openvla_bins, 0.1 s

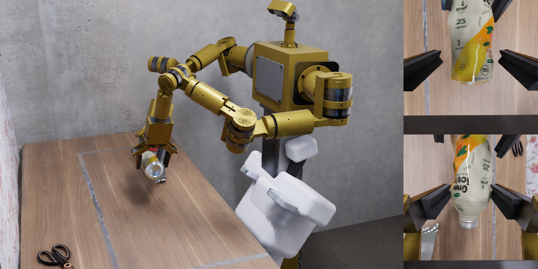R -203 91 1765, -23 96 -17, -86 -28 -43, 65. L -183 120 1703, -20 75 62, 94 -3 34, 90. Camera 856, 0 -94 -34

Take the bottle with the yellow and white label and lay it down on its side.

128 128 128 128 128 128 151 128 128 128 128 128 128 230
